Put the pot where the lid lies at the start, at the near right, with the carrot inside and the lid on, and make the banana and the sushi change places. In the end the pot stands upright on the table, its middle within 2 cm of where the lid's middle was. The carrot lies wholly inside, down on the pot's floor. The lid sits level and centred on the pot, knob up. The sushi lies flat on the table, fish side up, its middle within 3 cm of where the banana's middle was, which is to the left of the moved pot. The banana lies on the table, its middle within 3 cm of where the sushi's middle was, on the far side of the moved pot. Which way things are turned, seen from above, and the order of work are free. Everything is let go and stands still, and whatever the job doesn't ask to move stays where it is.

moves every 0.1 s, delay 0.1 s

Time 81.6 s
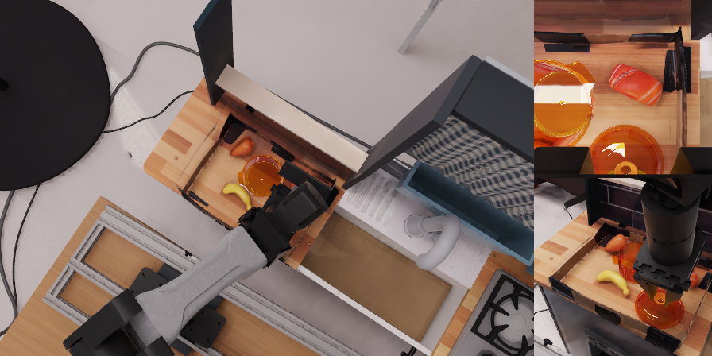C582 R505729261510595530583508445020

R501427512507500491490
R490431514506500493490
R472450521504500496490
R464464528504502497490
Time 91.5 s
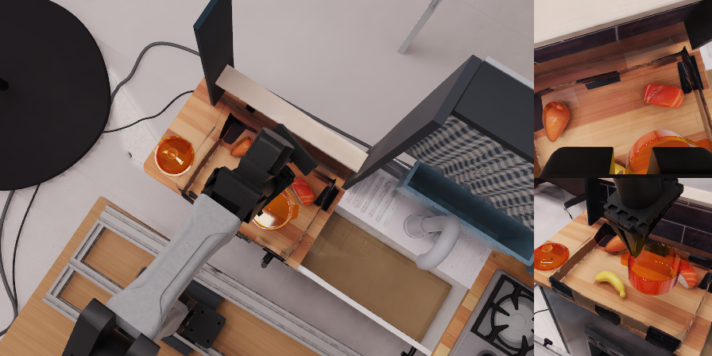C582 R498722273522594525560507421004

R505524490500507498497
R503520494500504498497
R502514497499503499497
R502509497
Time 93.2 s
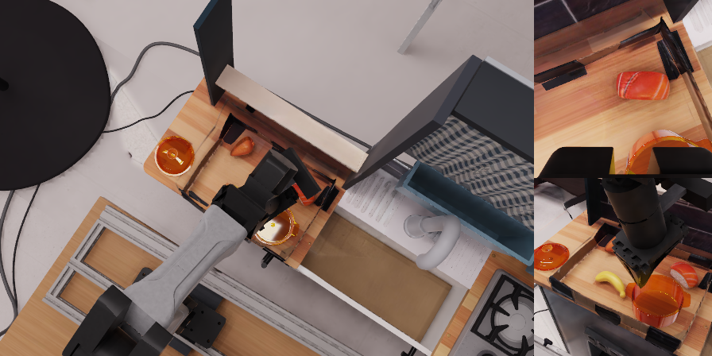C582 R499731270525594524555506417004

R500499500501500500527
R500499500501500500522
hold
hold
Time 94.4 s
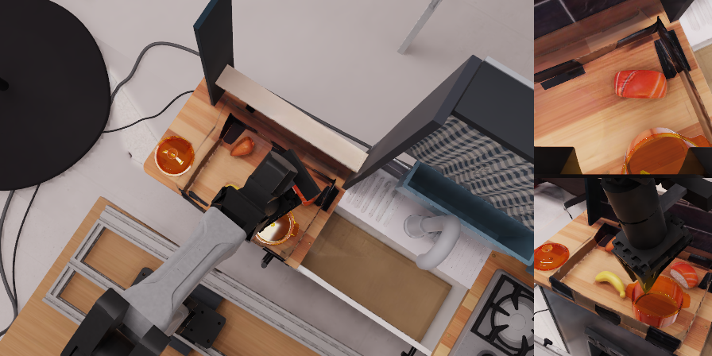C582 R498730268524594523555506416030

R516425518508505494500
R516425515507516497500
R514432511505526500500
R516454507505541503515
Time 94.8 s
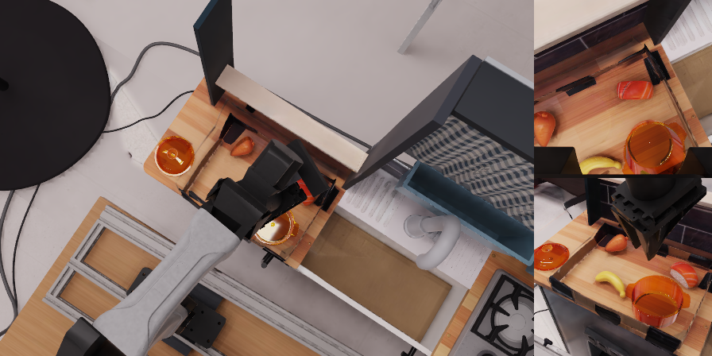C582 R500707270526594523546509412030

R519473507505552504515
R520492505505560505506
R521498507505564504500
R523497509507566501500
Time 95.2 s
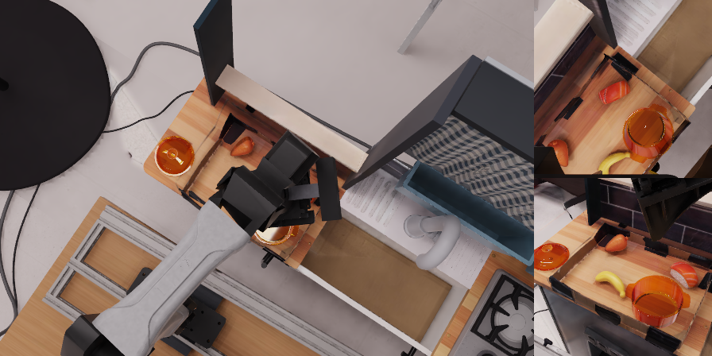C582 R502702269528595509494512401044

R526496511509568499500
R526495510509564497500
R525496510509559497500
R524510511506547497500
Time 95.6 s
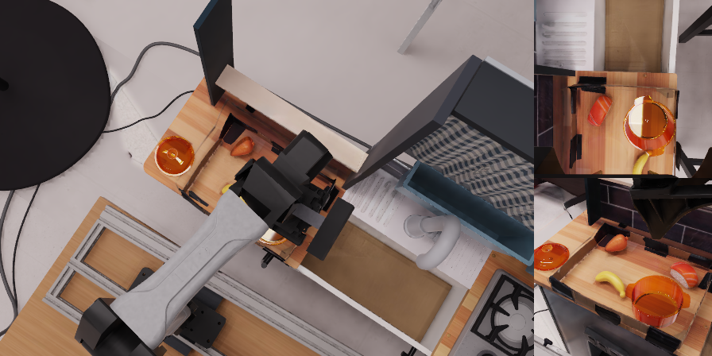C582 R506702269529596497437516424044

R523524511503537498500
R523540514501524498500
R520552512499514500500
R513549506497508502500
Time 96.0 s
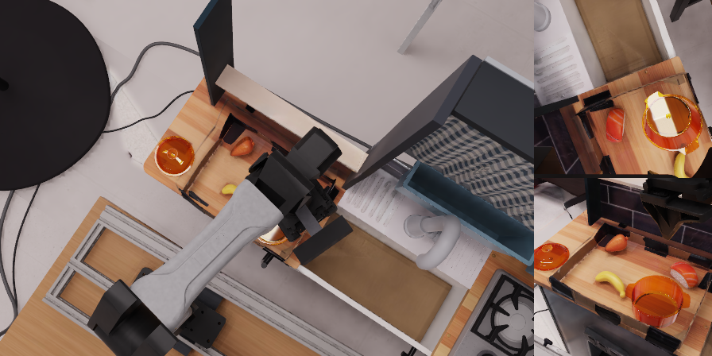C582 R513711275531595495419523447044

R508541502496504503500
R505524500496502502500
R503514499497502501500
R501510498497501501500
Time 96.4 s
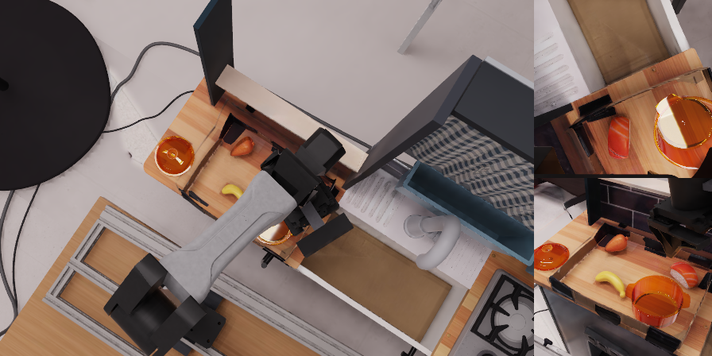C582 R514719276529595493417521449044

R501509498497501501500
R501508498497501501500
R502508498497501501500
R501507499
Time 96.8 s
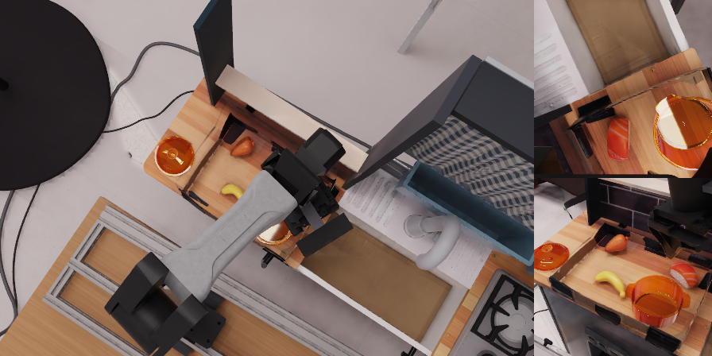C582 R515720276529595491417521449044

R501505499
hold
hold
hold
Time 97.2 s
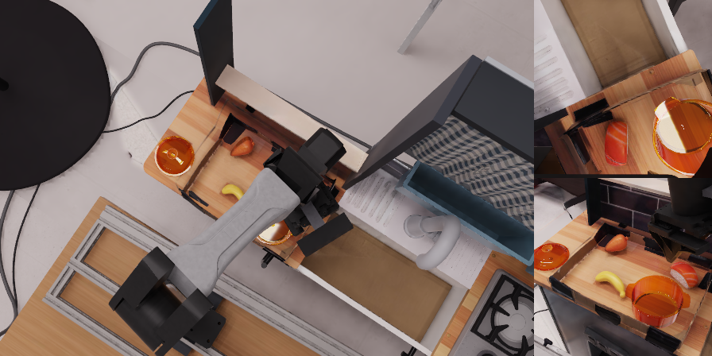C582 R515721275528595490416519449044

hold
R505507503
R509514505
R510523504
R507528502
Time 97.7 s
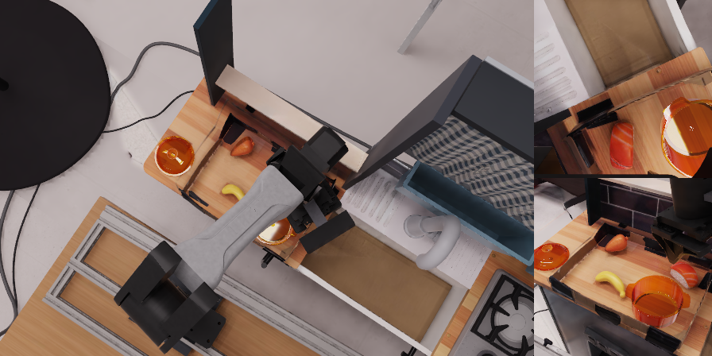C582 R518725277530595491416521450044

R501528498
R497527496498499502500
R497518495
R498511496
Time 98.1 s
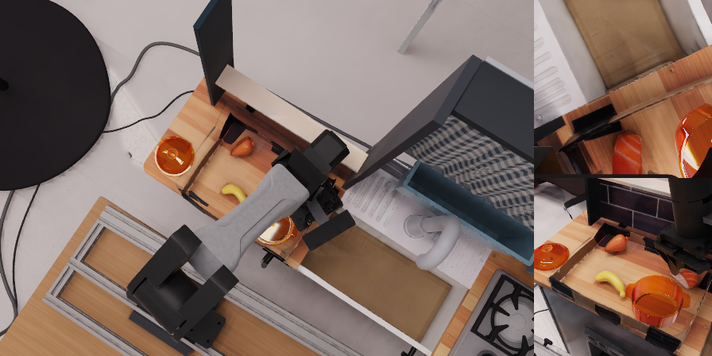C582 R518734278529595490416520450044

R498506497
R499503498
R499503497
R499503497
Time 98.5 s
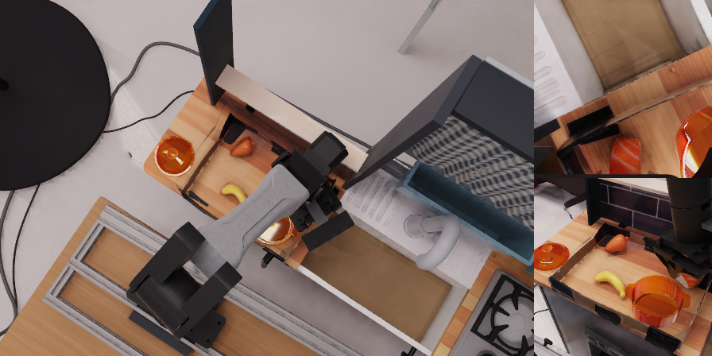C582 R518734278529595490416520450044

R499502497
R498502497
R498502498
R499501499
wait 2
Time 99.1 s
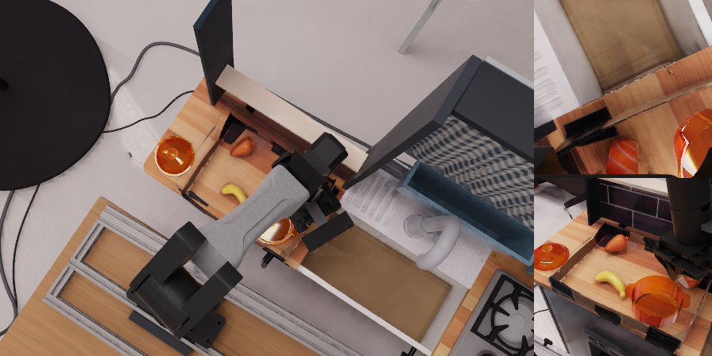C582 R518735277529595490416520449044

R500500500500500500472
R500500500500500500472
R500500500500500500486
R500500500500500500491
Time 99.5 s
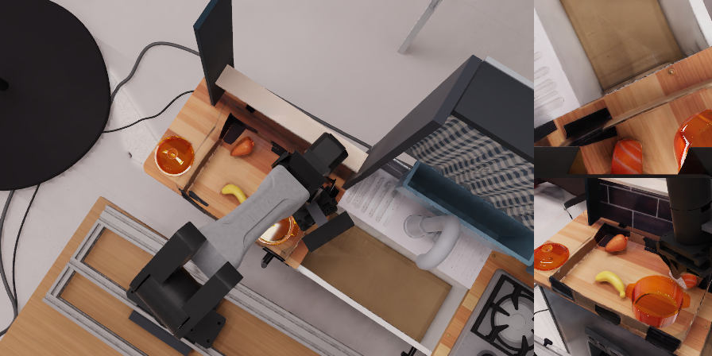C582 R518735277529595490416520449026

R500500500500500500491
R500500500500500500491
R505484505502500498490
R510468510504500496490
R502450514504498497490
R497435521505496496490
R479439526504492498490
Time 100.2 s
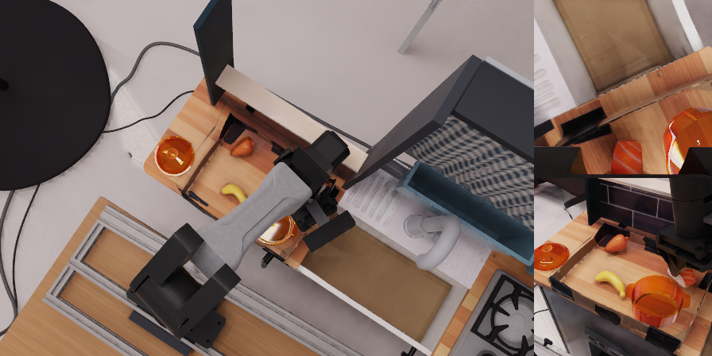C582 R516728276524596485416513448026

R463448530503489501490
R455481529501489503490
R456508527500491504490
R469523518501495503490
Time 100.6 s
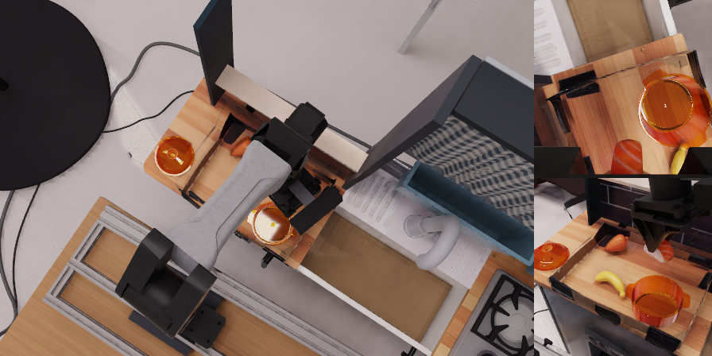C582 R503721283523596485424508435026

R480534509500499504490
R489532503500501503490
R493525502
R494514503
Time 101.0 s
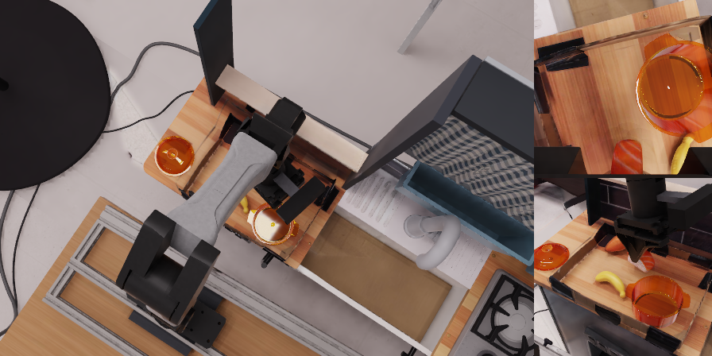C582 R499732284521597485426506433026

R495508504
R496503504
R496501504
R496500504
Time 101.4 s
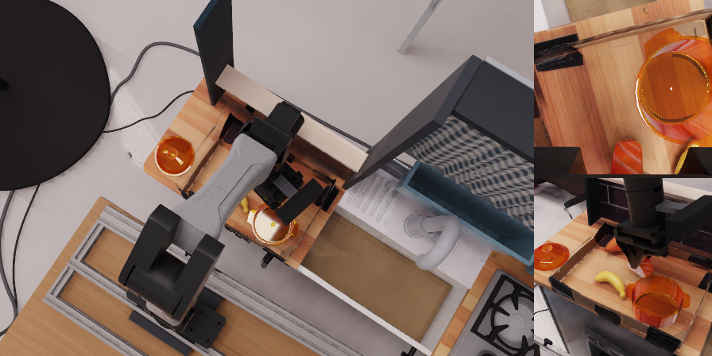C582 R499734284521597485425506434026

R496500504
R496500504
R496500504
R497500504
R497499503
R498499503
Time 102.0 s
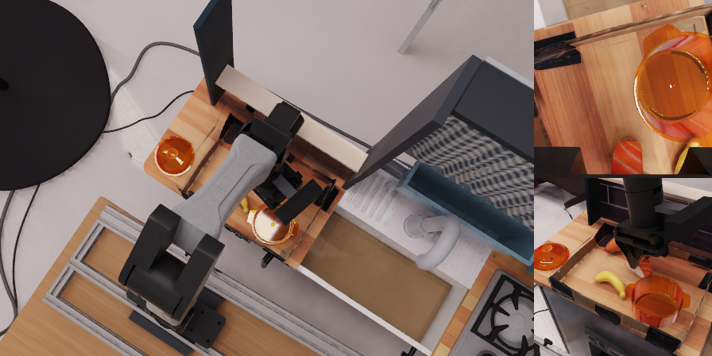C582 R498734284520597485425506435026

R499499502
hold
hold
hold
R501499500500500500528
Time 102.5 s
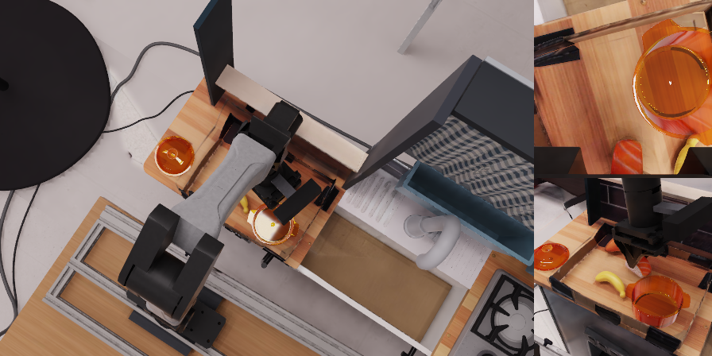C582 R498734285520597486425506435026

R501499500500500500528
R501499500500500500520
R501499501
R501499501
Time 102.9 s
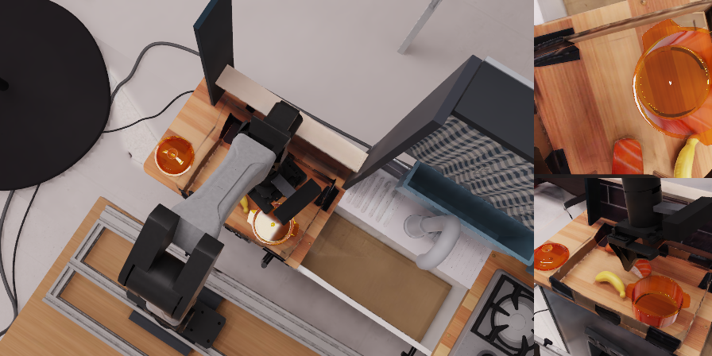C582 R498734285520597486425506435052

R501499500
R501499501
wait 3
R504485507503500498500
R508471512505500497500
R507458511506500497500
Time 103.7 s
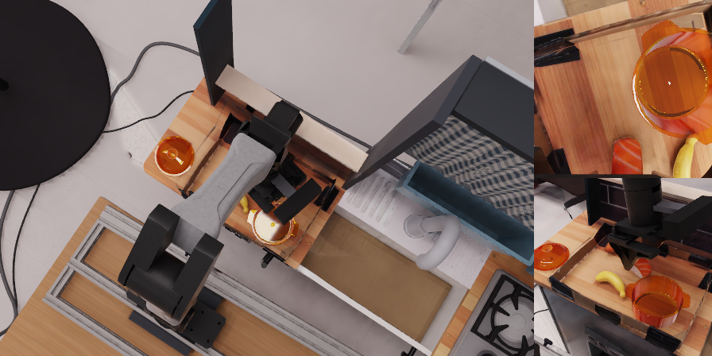C582 R498732285519597485425505435052

R505450508506499496500
R490458492504497497500
R480467480503494498500
R469477468501492499492
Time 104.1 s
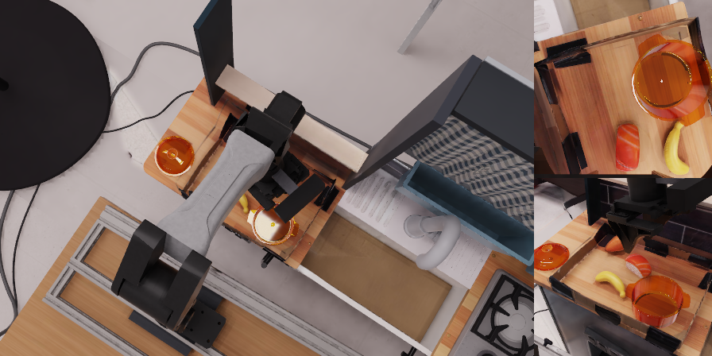C582 R497720285521597488425508434052

R461488458499490501492
R468499466499491500500
R477505477499492500500
R488514489499494500500
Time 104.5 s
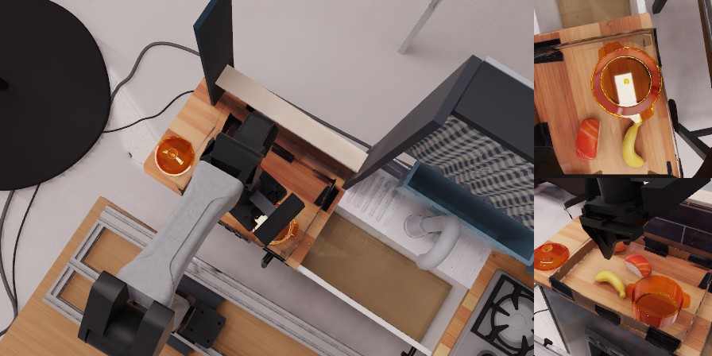C582 R486718274521597489431507428045

R496520496499496500500
R498514496
R497509494497498501500
R496507493497499501500
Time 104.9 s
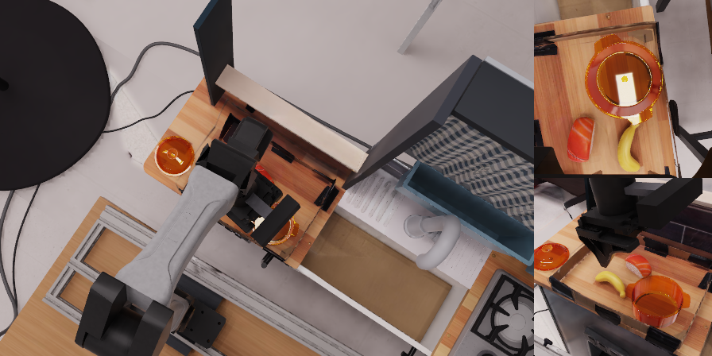C582 R486722275522597490433508427045

R497506494
R497505494
R497505494
R497505494
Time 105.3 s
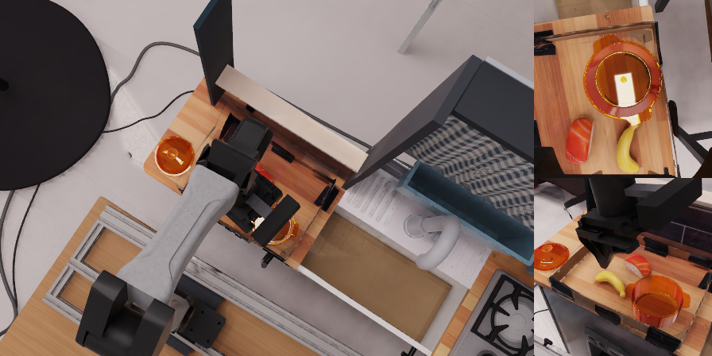C582 R486722274521597489433507427045

R498503496
R500501498
hold
hold
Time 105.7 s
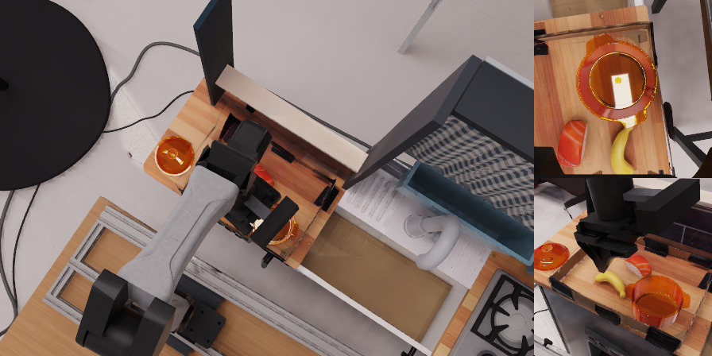C582 R485723273521597488433505426045

R501507504500504499500
R502514508500508499500
R502524508500510500500
R502530506499511500500
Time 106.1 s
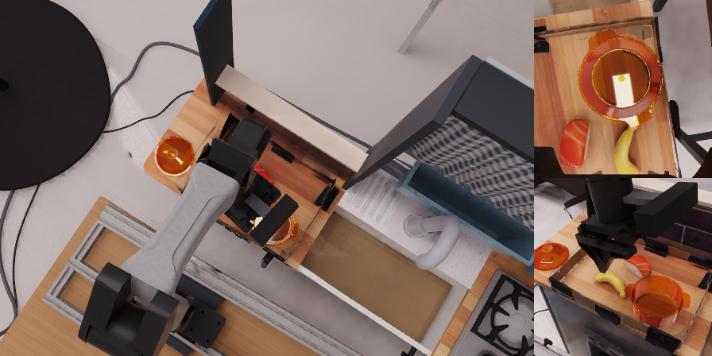C582 R486727276521597488431506428045

R500528502499508500500
R499524501500506500500
R499515500500504500500
R500510500500503501500
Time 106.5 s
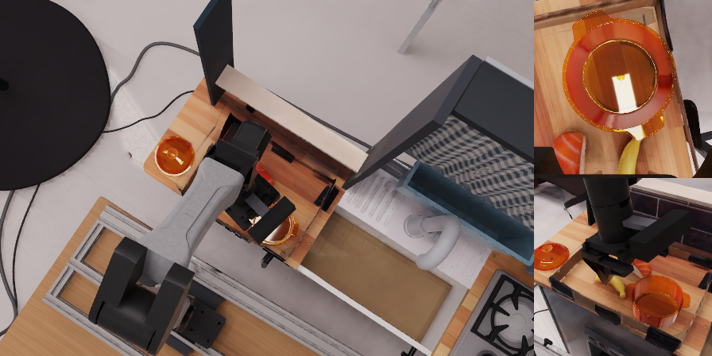C582 R486736276521597486427506432045

R500505501
R500502501
hold
hold
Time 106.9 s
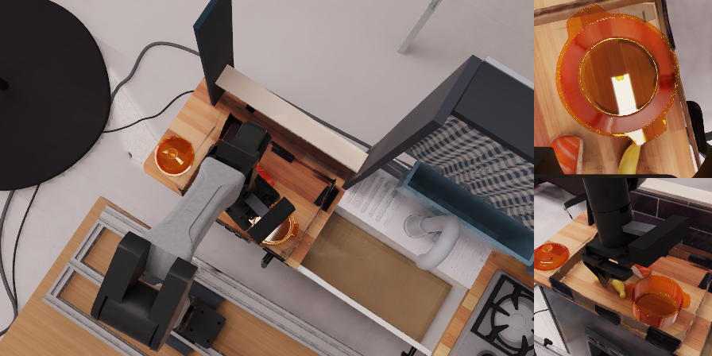C582 R486737276521597486427506432045

R500501500501502500463
R500501500500502500463
R500500500500502500478
R500500501500502500491
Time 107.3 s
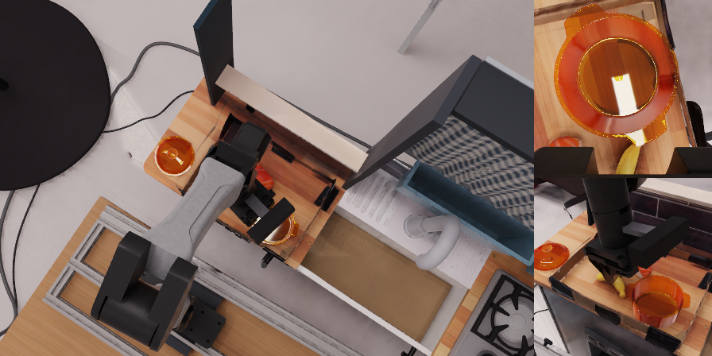C582 R486737276521597486426506433016

R500500501500501501492
R500500501500501501492
hold
R503486508503500499490
R507472514506500497490
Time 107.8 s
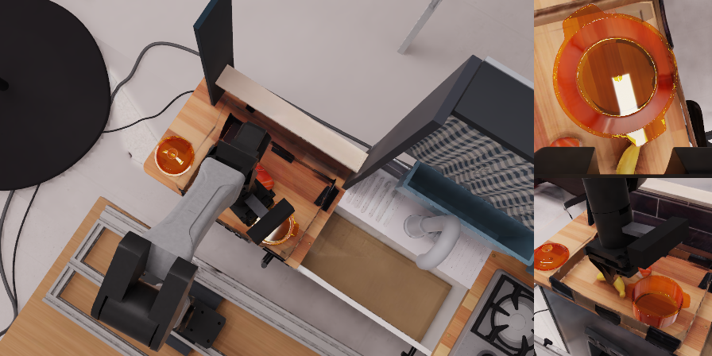C582 R486737276520597485426505433016

R508455516507500497490
R509442518509500496490
R514441514509500495490
R520447511509500494490
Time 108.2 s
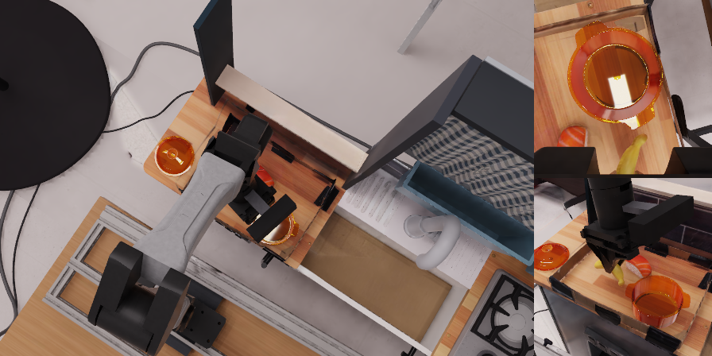C582 R486725277520597485426505433016

R537466507508499493490
R552480503507499492490
R564490502507497491490
R568497503506496490490
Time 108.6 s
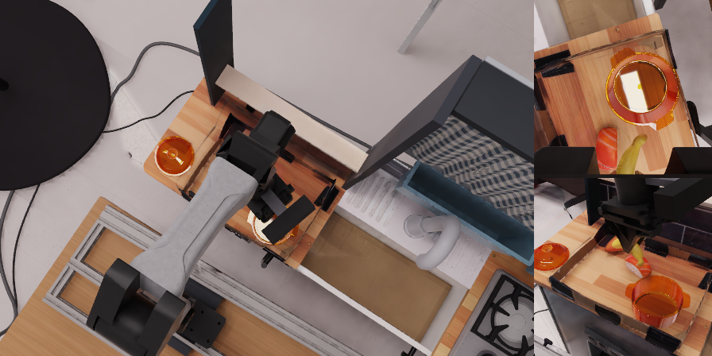C582 R500719279524597493423515438016

R558514500503495492490
R546525496501494494490
R527530494499494497490
R511534490496495499490
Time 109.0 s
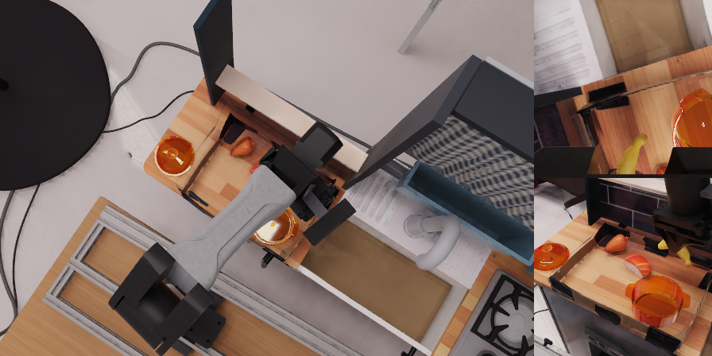C582 R518725281533594500426526438016

R500531490496496501490
R499525492497497501490
R499516492497498500490
R500510493
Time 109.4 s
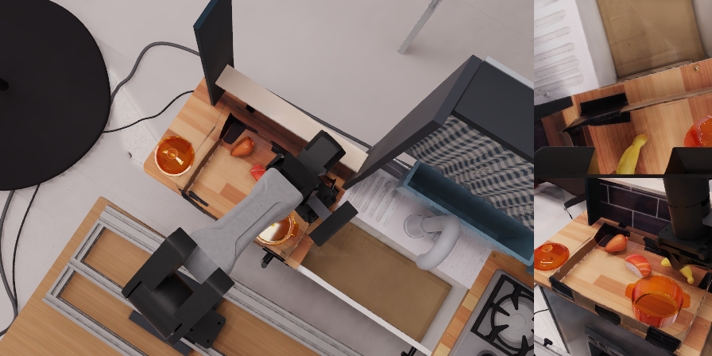C582 R517734280532595499427524436016

R501506494
R502503495
R501503494
R501502494
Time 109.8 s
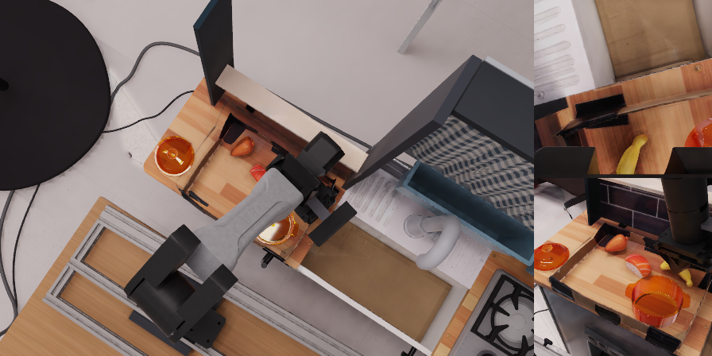C582 R517735280532595499427524436016

R501502494
R501502494
R502501495
R502500496
R502500498
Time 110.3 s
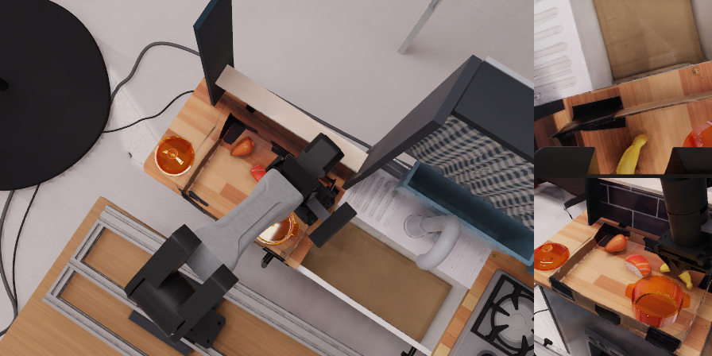C582 R517736279532595498428523435016

hold
hold
hold
hold
R500499500500500500530
